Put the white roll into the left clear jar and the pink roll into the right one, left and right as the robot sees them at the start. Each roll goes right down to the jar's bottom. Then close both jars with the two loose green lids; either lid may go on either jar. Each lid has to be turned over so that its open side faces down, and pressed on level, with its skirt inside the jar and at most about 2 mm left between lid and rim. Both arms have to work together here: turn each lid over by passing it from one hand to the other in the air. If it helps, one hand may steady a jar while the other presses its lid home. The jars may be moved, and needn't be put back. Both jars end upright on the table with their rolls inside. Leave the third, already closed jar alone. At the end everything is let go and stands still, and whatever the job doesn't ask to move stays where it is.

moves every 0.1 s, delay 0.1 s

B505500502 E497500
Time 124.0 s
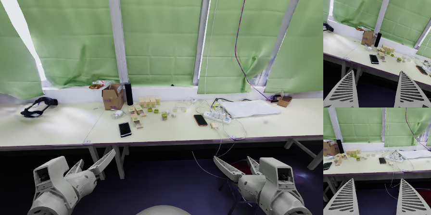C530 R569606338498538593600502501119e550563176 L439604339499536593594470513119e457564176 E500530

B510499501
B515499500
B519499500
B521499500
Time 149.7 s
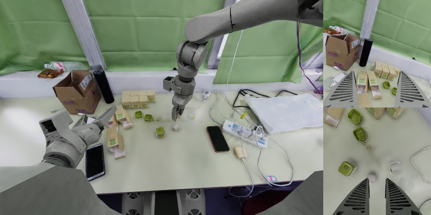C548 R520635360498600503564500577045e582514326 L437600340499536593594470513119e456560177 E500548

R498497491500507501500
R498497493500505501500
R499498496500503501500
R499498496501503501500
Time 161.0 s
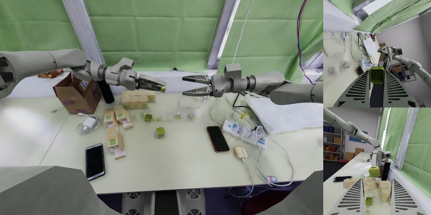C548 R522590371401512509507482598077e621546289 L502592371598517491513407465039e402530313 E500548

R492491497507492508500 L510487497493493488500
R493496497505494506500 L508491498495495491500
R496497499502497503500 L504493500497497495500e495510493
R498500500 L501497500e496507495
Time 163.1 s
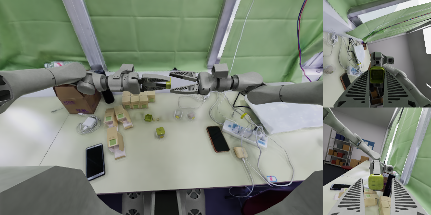C548 R508585370400500499500474596077e612554298 L506587370600500500500403475039e398537308 E500548

R498503497500499500495
R500502498500500500492
R500501499500500500492
R500500499500500500492
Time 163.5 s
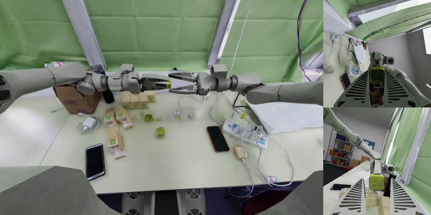C548 R507586369400500499499474596068e612554299 L506587370600500500500403475039e398537308 E500548

R500501498500500500492
R500501499500500500492
R500501499500500500492
R500501499500500500492
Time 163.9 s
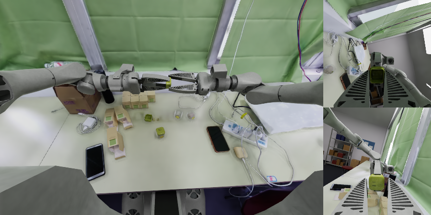C548 R507586369400500499499474596055e612554299 L506587370600500500500403475039e398537308 E500548

R500501499500500500492
R500501499500500500492
R500501500500500500492
R500500500500500500492
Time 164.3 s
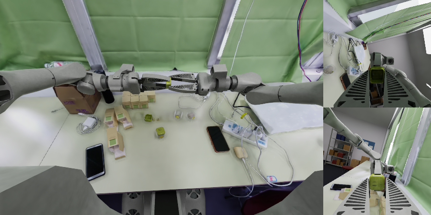C548 R507586369400500499499474596042e612554299 L506587370600500500500403475039e398537308 E500548

R500500500500500500492
R500500500500500500495
R500500501500500500495
R500500500500500500506
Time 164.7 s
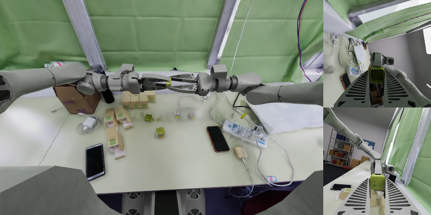C548 R507586369400500499499474596040e612554298 L506587370600500500500403475039e398537308 E500548

hold
L500499500500500500516
L500499500500500500516
L500500500500500500511
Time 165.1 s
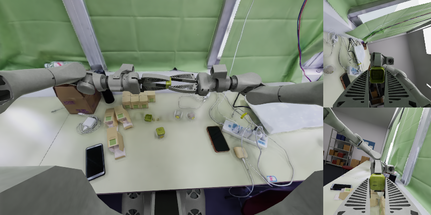C548 R507586369400500499499474596040e612554298 L506587370600500500500403475048e398537308 E500548

hold
hold
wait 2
R507503501500500498500 L493501500501500501500
R514506502500500496500 L485502500
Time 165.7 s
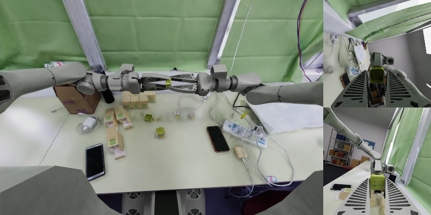C548 R507586369400500499499474596040e612554298 L506587369600500500500403474053e398536307 E500548

R519514504501500492500 L482507501505501506500
R521520505501499489500 L483514501509502511500
R522521506501499487500 L488515501511503514500
R522522507501499487500 L491517502512503516500
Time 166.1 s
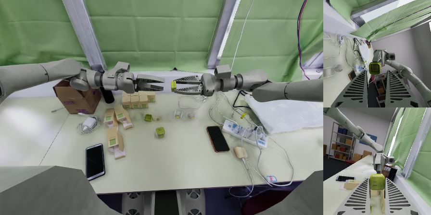C548 R514593370401512498495473596040e613551298 L500590369599511498509406467053e396533306 E500548

R521521509502499487500e501494502 L492516502513504516500
R521523507502499486500 L492515502513504516500e492491492
R521523508502499486500 L493515502513503515500e491492491
R521522510502499487500 L493520497511503515500
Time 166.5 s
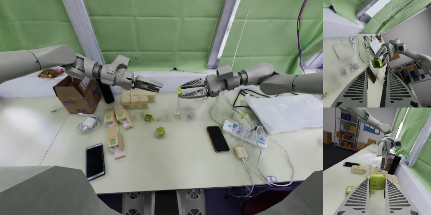C548 R522602372405530496487473595040e614548299 L497596370594533497527418450054e393528304 E500548

R520522509501499487500 L492520499512504516500
R520523506501499486500 L493516502513504516500
R519521508502499486500 L493515502513503516500
R518519509502499487500 L492515501513503516500
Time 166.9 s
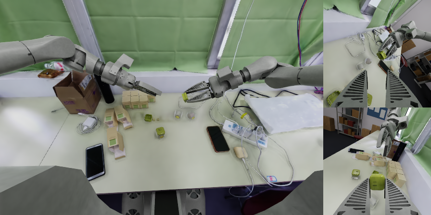C548 R530612374412548495481474595040e614545301 L494604370584554500541435436054e390524301 E500548

R517518508502499487500 L492515501513504515500
R516517508502499486500 L492516501512504515500
R511511507502499487500 L492516501512504516500
R507507506502499487500 L493516501513504516500
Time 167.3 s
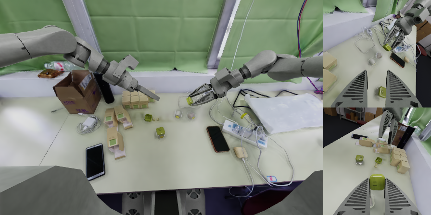C548 R537621376423564495474476594040e614540303 L491611371571570507550457424054e389521299 E500548

R506506505502499487500 L493516501513504516500e499502498
R507505505502499487500 L492516500512504516500e500505500
R507504505502499487500 L493520496511504516500
R507504505502499486500 L494520497511504515500
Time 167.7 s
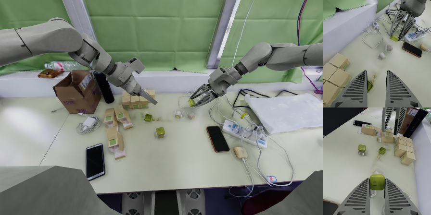C548 R540625377436577495468480593040e615533304 L488617372554582518553483417054e389521299 E500548

R506505505502499486500 L495516498508508514500
R505505505502498487500 L495516497504511514500
R505505505502498487500 L497512499501514513500
R506506504502499486500 L497511500499515512500
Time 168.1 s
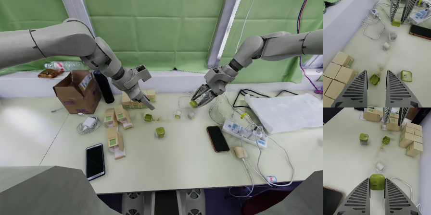C548 R543628378452588496463485592040e614526306 L485624371539590520544501410054e393521304 E500548

R506506504502499486500 L497509502498516512500
R506506504502498486500e491493509 L497508503498516512500
R506506504502498486500e490495510 L498506504499516511500
R505508501501498487500 L500506504499516511500
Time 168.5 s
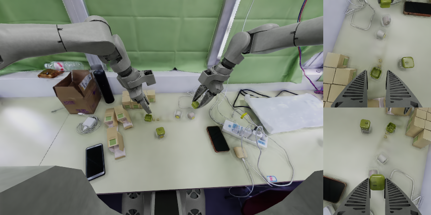C548 R547632379470595497459490591040e610522310 L482630370526596509522503403054e402516313 E500548

R506507502502498487500 L499507504499516511500
R506506502502498487500 L500506504500515510500
R503503502501499491500 L501503504500510507500
R502502502501499494500 L501502503500508506500
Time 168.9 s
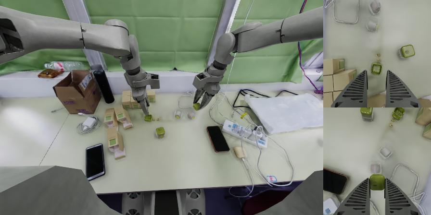C548 R549635380486599499456495590040e606520314 L481634371513599503502503400054e413511320 E500548

R504503501501499494500 L499504502499508506500
R503502501501499494500 L500504501499508505500
R503502501500499495500 L500504502500507505500
R502501501500500497500 L500503501500505503500
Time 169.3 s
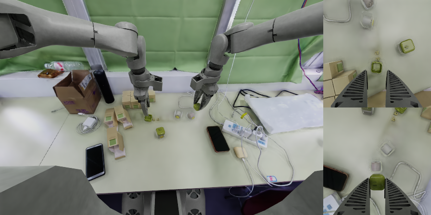C548 R550636380494600500455497589040e603518316 L480635371505600501492501400054e420509323 E500548

R504502502501500496500 L500503501500505503500
R504503501501500494500 L498504501499507504500
R502502500500499496500 L500503501499505504500
L501500502
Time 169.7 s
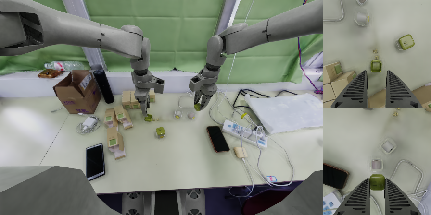C548 R551637381499600500455499589040e601518318 L480637371500600500485500401054e424508325 E500548

hold
hold
hold
hold
hold
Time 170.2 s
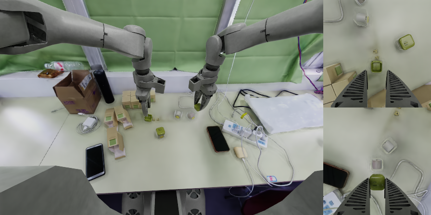C548 R551637381500600500455500589040e600518318 L480637371499600500484500401054e426508325 E500548

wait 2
R495501498502500503500
R490502496503500507500
R482504492504500512500
R479505490505499515500
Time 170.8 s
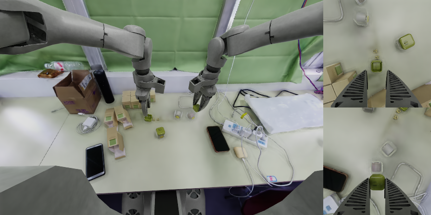C548 R548638379493600503454495589040e603518316 L480637371499600500484500401054e426508325 E500548

R485504492503499511500
R490503493502500508500
R488502495503500508500
R493506495502500506500
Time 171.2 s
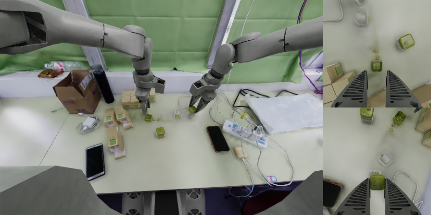C548 R542639377479598507455484588040e610521310 L480637371499600500484500401054e426508325 E500548

R500509497
R501506498
R502502500
R503500500
